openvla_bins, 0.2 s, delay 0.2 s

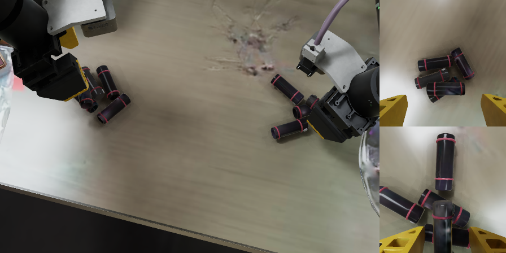R 196 -25 748, -31 16 94, 67 -67 33, 39. L -151 -85 698, 41 34 85, 28 84 -47, 67. Camera 703, 4 -40 -92

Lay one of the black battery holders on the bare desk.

128 128 128 128 128 128 28 128 128 128 128 128 128 179
